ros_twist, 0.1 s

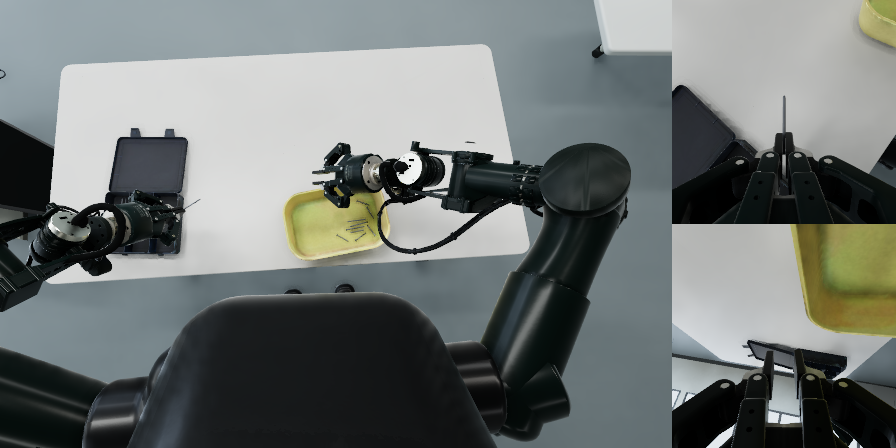R 367 -30 153, 21 66 -72, -98 10 -19, 20. L 316 281 150, 31 -29 -90, -81 -57 -10, 5. Camera 135 -49 935, 16 -1 -99, -8 -100 0

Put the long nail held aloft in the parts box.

right_twist: {linear: {x: 0.053, y: -0.115, z: 0.010}, angular: {x: -0.02, y: -0.02, z: -0.11}}
right_gripper: {position: 0.020}
left_twist: {linear: {x: -0.023, y: 0.138, z: -0.026}, angular: {x: -0.19, y: 0.00, z: 0.60}}
left_gripper: {position: 0.000}
